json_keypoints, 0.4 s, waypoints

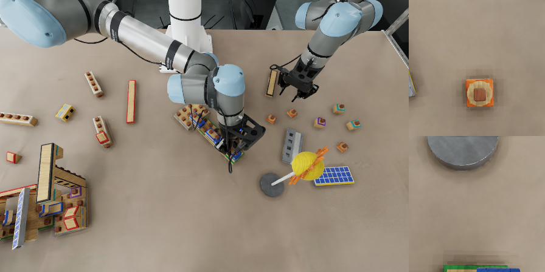R 559 151 69, 21 16 -96, 63 -78 1, 32. L 363 390 119, 0 0 -100, -65 -76 0, 50. Camera 800 5 697, -43 7 -90, 6 100 5
{"right": {"points": [534.0, 132.0, 184.4, 542.9, 171.5, 68.6, 575.4, 131.5, 68.9]}, "left": {"points": [362.4, 389.5, 239.2, 339.9, 363.5, 119.1, 385.4, 416.1, 119.3]}}

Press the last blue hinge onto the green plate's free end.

{"right": {"points": [532.7, 134.1, 175.9, 551.1, 162.4, 60.3, 563.8, 147.0, 60.2]}, "left": {"points": [361.7, 390.5, 239.0, 339.3, 364.0, 119.0, 384.7, 416.6, 119.0]}}
